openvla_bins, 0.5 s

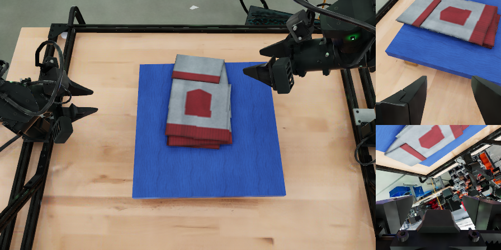R 139 -127 607, -80 -3 60, -50 59 -64, 80. L -217 -52 672, 73 0 68, 33 88 -35, 39. Camera 801, -2 -39 -92

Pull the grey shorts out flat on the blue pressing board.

59 110 162 62 170 158 255 128 128 128 128 128 128 126
